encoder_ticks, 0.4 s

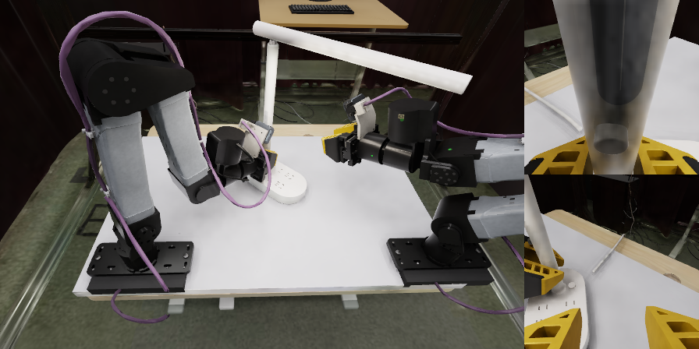R joints 51 47 14 14 12 2, 217 -99 167, 75 59 -31, 63 -78 4, 38. L joints -50 99 14 70 -10 -3, 259 45 85, 74 -62 -27, -64 -77 0, 21. Camera -275 87 541, 70 -4 -71, -3 -100 2
2623,2584,2213,2205,2185,2067,38,1475,3180,2206,2843,1934,2019,21

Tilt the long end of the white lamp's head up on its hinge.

2687,2537,2263,2177,2055,2037,22,1620,3150,2254,2813,2315,2129,0
